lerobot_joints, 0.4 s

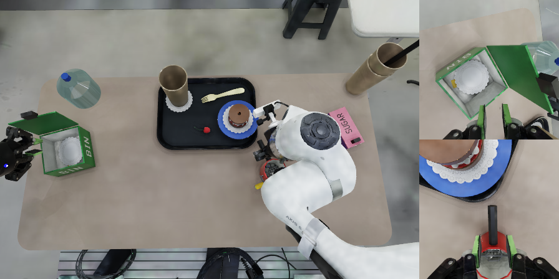R joints 10 -4 14 -134 0 137 3, 477 -193 102, 11 4 -99, 39 -92 0, 40. L joints 17 -31 -10 -152 -19 147 -55, 473 458 196, 44 -3 -90, 88 -20 44, 26. Camera 314 -17 875, 25 1 -97, -1 -100 -1
{"right_j1.pos": 10.5, "right_j2.pos": -4.3, "right_j3.pos": 14.0, "right_j4.pos": -134.3, "right_j5.pos": -0.1, "right_j6.pos": 136.9, "right_j7.pos": 3.1, "right_grip.pos": 46, "left_j1.pos": 17.1, "left_j2.pos": -31.1, "left_j3.pos": -9.7, "left_j4.pos": -152.4, "left_j5.pos": -19.3, "left_j6.pos": 146.6, "left_j7.pos": -55.4, "left_grip.pos": 30}

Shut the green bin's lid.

{"right_j1.pos": 10.5, "right_j2.pos": -4.3, "right_j3.pos": 14.0, "right_j4.pos": -134.3, "right_j5.pos": -0.1, "right_j6.pos": 136.9, "right_j7.pos": 3.1, "right_grip.pos": 45, "left_j1.pos": 14.8, "left_j2.pos": -22.2, "left_j3.pos": -4.7, "left_j4.pos": -134.1, "left_j5.pos": -12.2, "left_j6.pos": 127.2, "left_j7.pos": -37.9, "left_grip.pos": 29}
